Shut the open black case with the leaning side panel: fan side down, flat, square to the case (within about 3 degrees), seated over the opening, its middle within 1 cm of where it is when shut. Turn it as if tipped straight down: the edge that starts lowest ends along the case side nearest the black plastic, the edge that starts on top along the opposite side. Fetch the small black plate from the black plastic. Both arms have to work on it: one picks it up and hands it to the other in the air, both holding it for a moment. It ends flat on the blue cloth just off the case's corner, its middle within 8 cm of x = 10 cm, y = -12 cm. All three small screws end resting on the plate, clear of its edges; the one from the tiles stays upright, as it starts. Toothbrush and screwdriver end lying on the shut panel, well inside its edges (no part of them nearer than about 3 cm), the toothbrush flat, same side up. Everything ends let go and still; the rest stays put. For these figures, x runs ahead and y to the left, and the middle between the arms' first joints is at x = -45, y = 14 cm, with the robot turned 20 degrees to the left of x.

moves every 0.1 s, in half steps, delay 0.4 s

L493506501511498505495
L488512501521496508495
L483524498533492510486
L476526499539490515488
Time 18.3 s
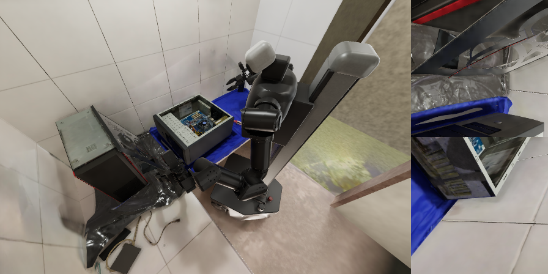C550 R545677546418558503505502600092e620670471 L447678349445559559574501567093e558667327

L473534496544488515482e517510538
L473532496546490516487e512504521
L478540491542490514482
L475540496544490515487
L473534500546490516481e475504519
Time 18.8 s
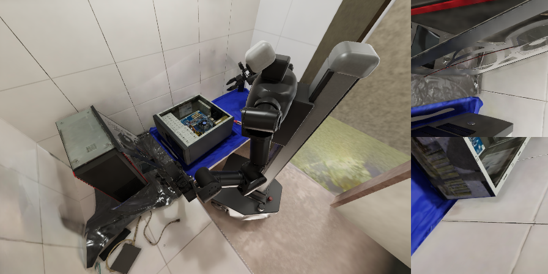C550 R545677546418558503505502600092e620670471 L441681350436532570572491569077e560670337

L472534497546490516486e466500505
L476540499543492513482
L474534503542492514487
L475524501536492513486
L479522498530494508491e440490495
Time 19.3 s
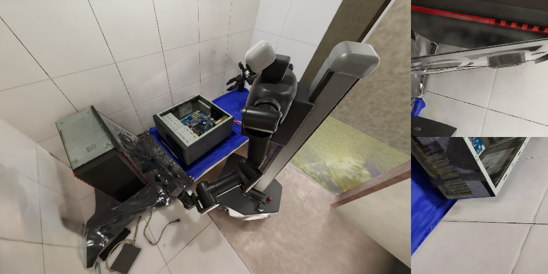C550 R545677546418558503505502600092e620670471 L435689349428493569569475568052e555671343

L487510498516496504495e469492487
L496508504
hold
hold
hold
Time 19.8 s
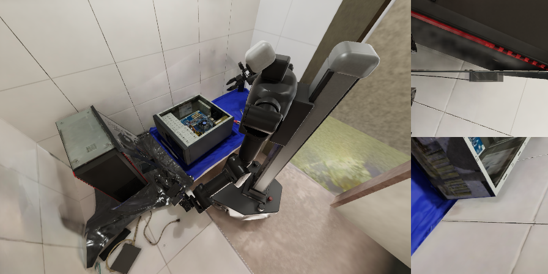C550 R545677546418558503505502600092e620670471 L430695349427468560568463563034e543671345

L485496513
L470492528
L453484550499502502490
L441482560500502500490
L436476562502502501488e461490507
L437472558502502501492e460488504
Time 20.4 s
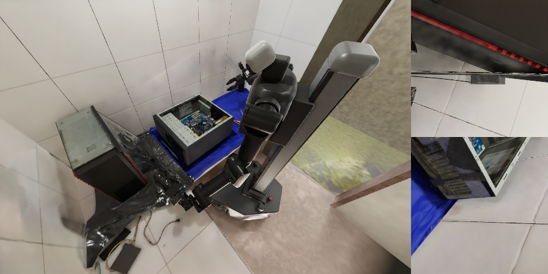C550 R545677546418558503505502600092e620670471 L428695351427468560568463564034e540670345

L440474562498502499492
L438472561499502502494
L448474550501502503495
L454478538
L466484528
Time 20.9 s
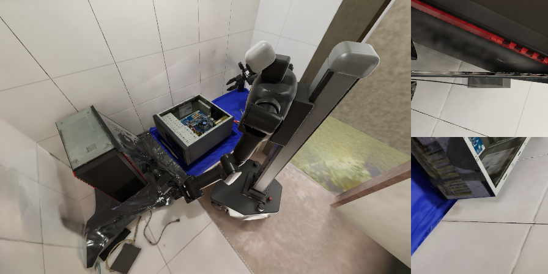C550 R545677546418558503505502600092e620670471 L412689365426469560568463564020e531667348

L475486523e482490496
L479490519e486492493
L484494523
L488496514498500499485
L493494505500500500485
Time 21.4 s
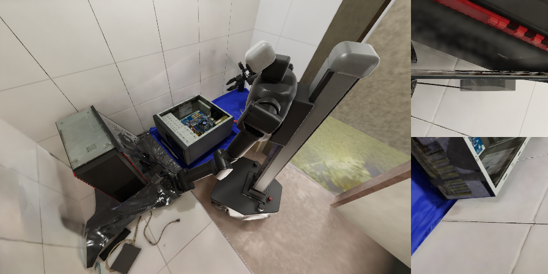C550 R545677546418558503505502600092e620670471 L401684374427467559568463563015e522664351

L499498502500500500491
L498500499
hold
hold
hold
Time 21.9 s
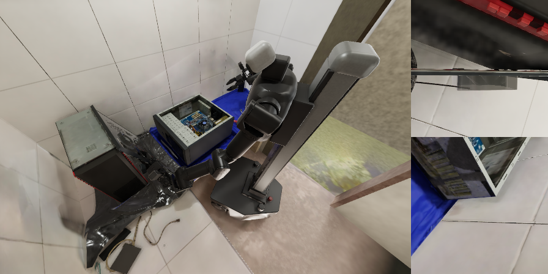C550 R545677546418558503505502600092e620670471 L400684377427468561569464563005e522663351

L505482498499500502496
L513464497496500504496
L523446498492500512496
L527434500491500513496
L532426503488502519496e547514465
L538422501486502524496e540510455
L541432503480504526497
L542438505479504528496
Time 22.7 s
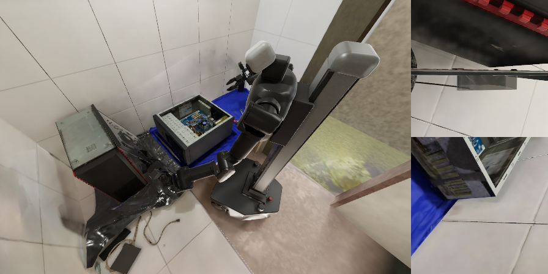C550 R545677546418558503505502600092e620670471 L403678376427470562568467565005e529667348

L540442504479502528496
L538444505481500529496
L536450513481502529496e513496464
L535454520481502529496e508494462
L536460527479504528497
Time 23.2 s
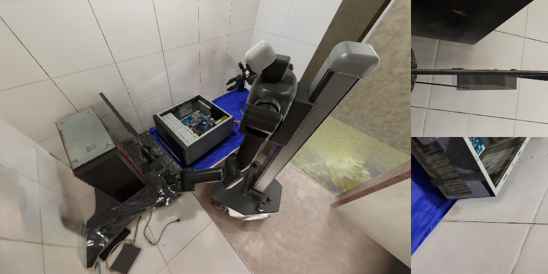C550 R545677546418558503505502600092e620670471 L412666376434468568573491568005e538669341

L536464531480504526496
L532464530482502527496
L533460528482502527496
L533460528482502527496e504494475
L533460528481502529496e501492471
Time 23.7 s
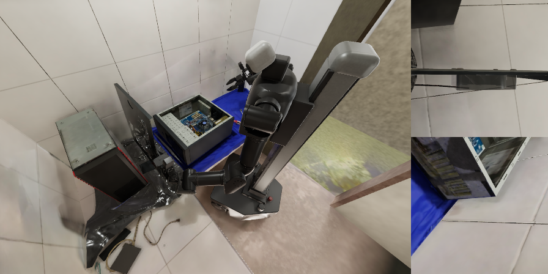C550 R545677546418558503505502600092e620670471 L420660381441469575573519566005e541668335

L537464530481504529496
L539468533482504527496
L541470534482502527496
L543470535484502528496
L546474537484502528496
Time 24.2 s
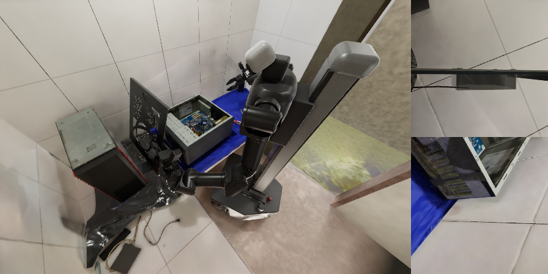C550 R545677546418558503505502600092e620670471 L428655388449472581567545558005e543667331

L548476538484502528496
L552480539485502526496e522500487
L554482540485500526496e527498487
L560486546484502528496
L563488549485504526496
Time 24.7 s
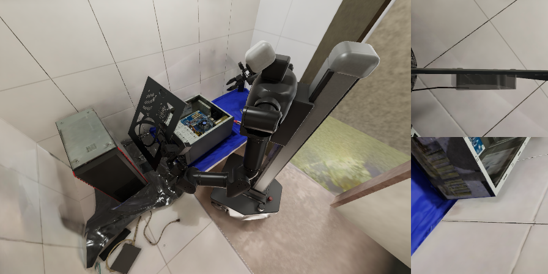C550 R545677546418558503505502600092e620670471 L438654398455478587557568546005e547668330

L561486548487502527496
L561488548487500527496e533498492
L564490550487502527496e536496487
L571496556483504525496
L576500563486504524496
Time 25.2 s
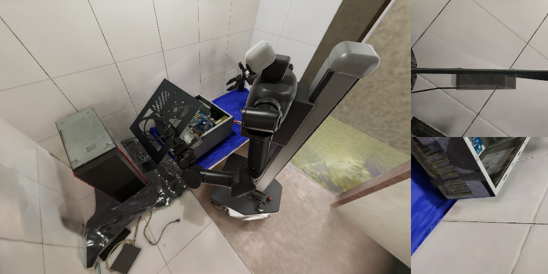C550 R545677546418558503505502600092e620670471 L451656409459486590541585532005e554668330

L576496563487502525496e545496496
L576496563488502523496e542490483
L581502565487504522496
L584506569489506517496
L579502566493504514496e542490496
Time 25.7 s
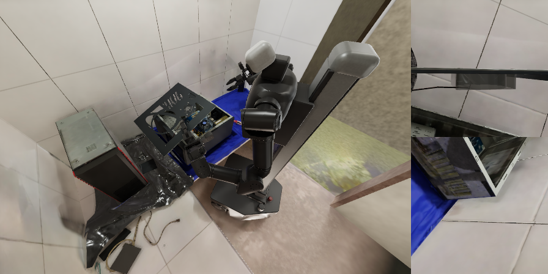C550 R545677546418558503505502600092e620670471 L467660423461493592522596516005e565668331

L577502565496502513496e537486485
L585506567495504511496
L585506567496506509496
L572500561498502508496e523490494
L557498551e507490481
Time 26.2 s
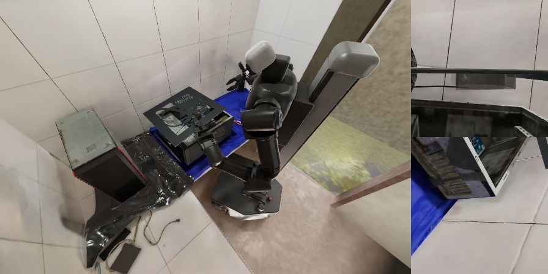C550 R545677546418558503505502600092e620670471 L484667438462501592507600502005e575666330

L566498551502506501496
L558500545501506498496
L538500532502502496496e495498488
L521490520e484500483
L515486514
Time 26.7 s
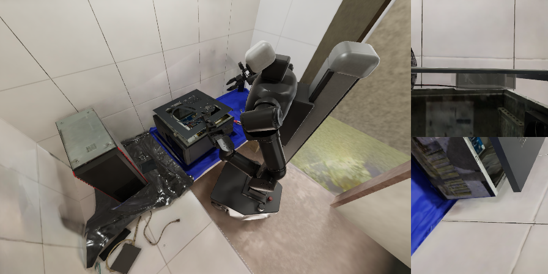C550 R545677546418558503505502600092e620670471 L501673451464506593502600495005e582664329

L504480509
L500480504
L500482504
L500482504
L500484504
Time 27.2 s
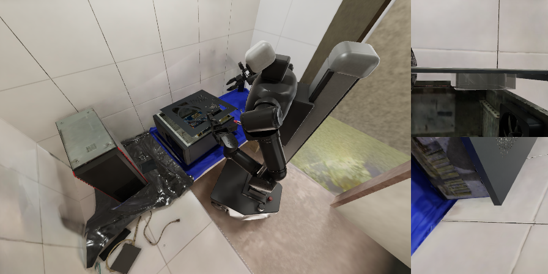C550 R545677546418558503505502600092e620670471 L505675455464508593505600494005e582663328

L501488503
L502492501
L502496501
hold
hold
hold
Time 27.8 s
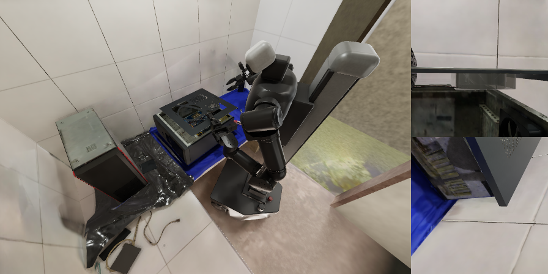C550 R545677546418558503505502600092e620670471 L505673455464506593504600495005e582663328

hold
R479498496500498496491 L494508499496500498496
R457496492501494489491 L488516496495500497496
R426488483503488486476e508482569 L482518496493500496496e462502477
R408486478504486482481e505470592 L479520494493500496496e455502473
R397488473504484478468 L487518496495502497496
R391488472504484478477 L491516496
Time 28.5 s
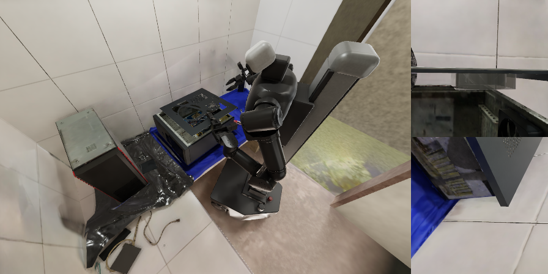C550 R542677546421561502504503600087e619668476 L505674455465507593505600494005e580664327

R388488473504484478467 L488514492496500498496
R388488473503484477476e421432604 L486512488e476496481
R383496470504482479468e410436578 L486508488496498500496e473496478
R381504470506482483478 L489510490
R388518460503486490480 L496504496
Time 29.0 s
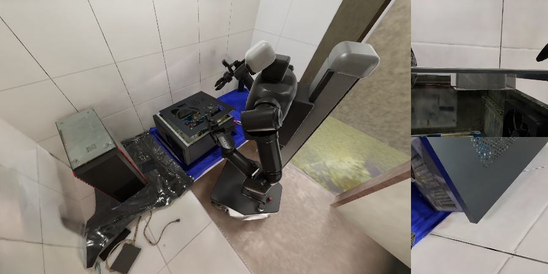C550 R517675540433574495494501600047e611660496 L501678454465511593508599491005e574664324

R394524458502488496488 L495504497
R418528463500490500487 L496504498
R436528468498492499492 L496504498
R459530479 L496504498
R470530485 L496504498
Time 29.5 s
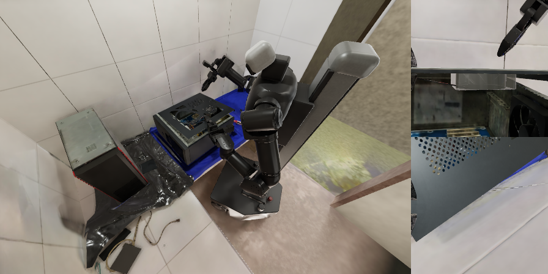C550 R489678532444582489481500598008e590650507 L500678452465512593509599490005e572663321

R486520493 L496504498
R496506496 L496504498e489498495
L498504499e492498494
hold
hold
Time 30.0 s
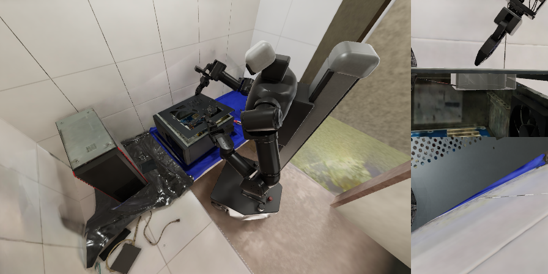C550 R478685527445582487478500597000e581651502 L500678452465512593508599490005e571663321

hold
hold
hold
hold
hold
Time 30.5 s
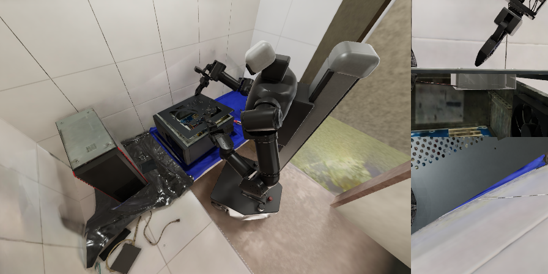C550 R478685527445582487478500597000e580651501 L499679452464513593508599490005e570663321

R500508500
R500516500
R501524498 L500490500498502499514
R501524498 L500478500498502499512
R503516499 L497480501502500501510
R506514496 L498494499
R506514496 L504502484498498499500
R506514496 L508504470496500498500
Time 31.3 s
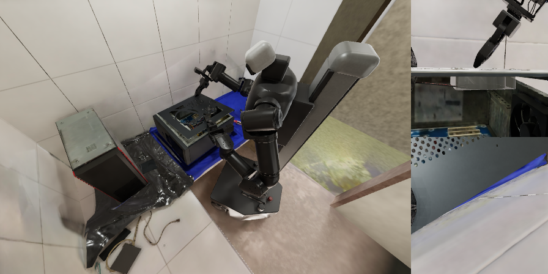C550 R477687527444582487477500597000e581652500 L499677452465513593509599489013e570663320

R506516496 L511504461497500496500
R506516496 L511506461496498498500
R506516496 L513506462496498498500
R508516497 L513502462497500496500
R508516497 L512504459496500496500
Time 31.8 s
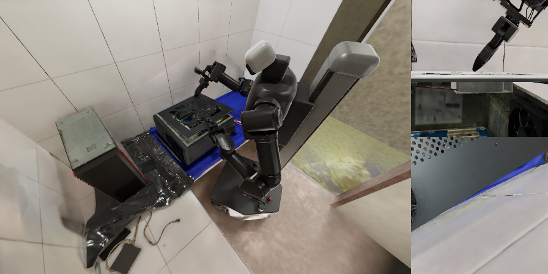C550 R477687527443581487477499597000e581652500 L501676448465514593509599489016e571660316

R508516497 L513504460
R508516497 L513506462495500497505
R508518497 L513508462492500494505
R508516497 L512512463487500489506
R508516497 L511516465484500487500
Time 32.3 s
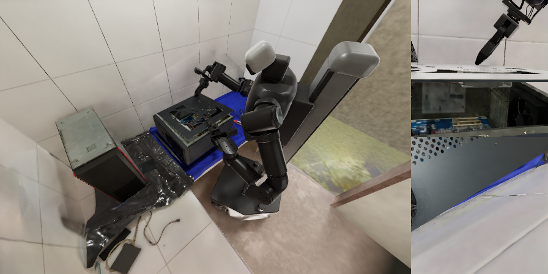C550 R477687527443581487477499597000e581652500 L504677439465517592512598486017e574654309

R508516497 L511516465486500488500
R508516497 L511516465487498489500
R508516497 L510514462490498493500
R508514497 L512510463
R508514497 L513504462
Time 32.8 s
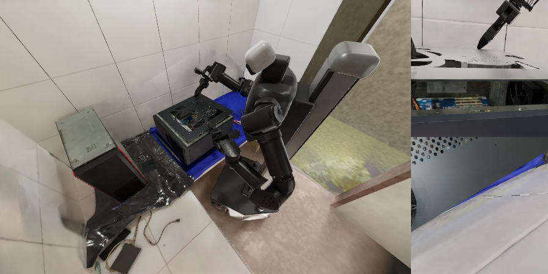C550 R477687527443581487477499597000e581653500 L507680430468529590520595477024e577647302

R505514498 L513496462
R505512498 L513496462
R505512498 L513500460
R505512498 L509506473
R505512498 L504510487
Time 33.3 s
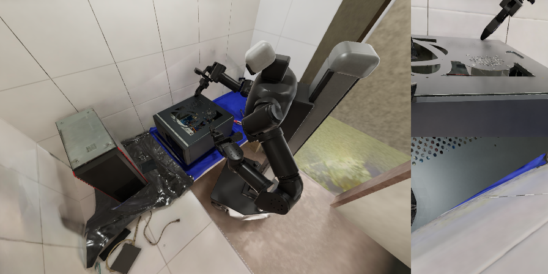C550 R477688527443581487477500597000e581653500 L510680422468532589523594474025e579639296

R505510498 L501508494
R505510498 L500508496
R505512498 L502510496
R505512498 L502510496
R505512498 L502508496
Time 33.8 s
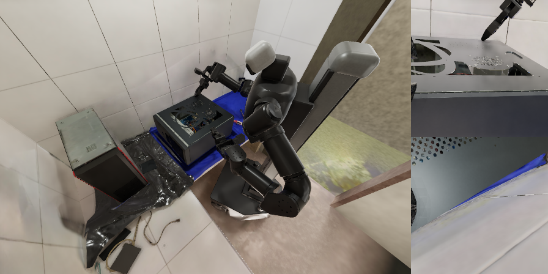C550 R477688527443581487477500597000e581653500 L511678418468532589523594474025e581634293

R505512498 L502506496
R505510498 L499504497
R505510498
R505512498
R505512498
R505512498
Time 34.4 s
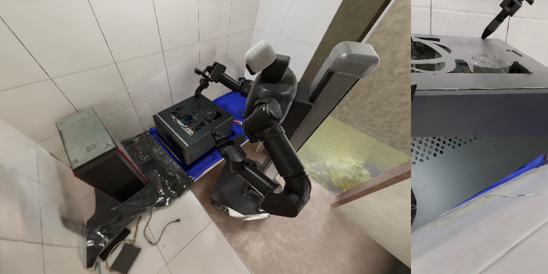C550 R477688527443581487477500597000e581653500 L512679417468533589523594473025e581633293

R510492498
R514474498
R538468490499490502500
R557462484501482507500
R592482477501474507500
R611492466499466506500
R626498467499464506500
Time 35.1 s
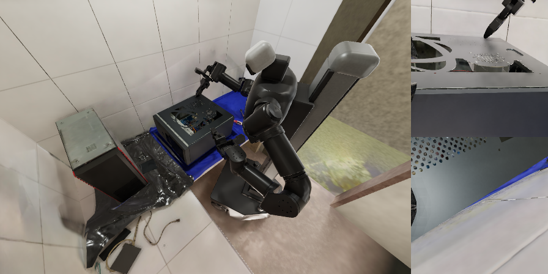C550 R481685525445582484475502597000e586653501 L512680417468534589523593473025e581633293

R626496467499464506500
R615498471500470504500e622488503
R600498474500474504500e610478504
R571512484501480503500
R543526490499488502500
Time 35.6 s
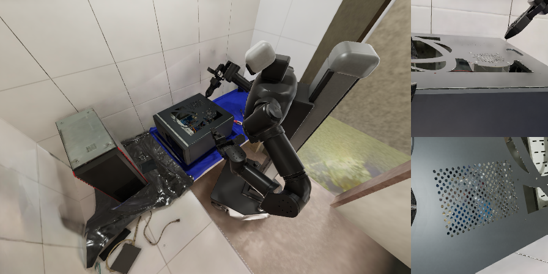C550 R509683515448578466447501584000e610656503 L512680417468534589523593473025e581633293

R519534494
R502536496e521492502
R492524494e512486513
R493512492
R487500489
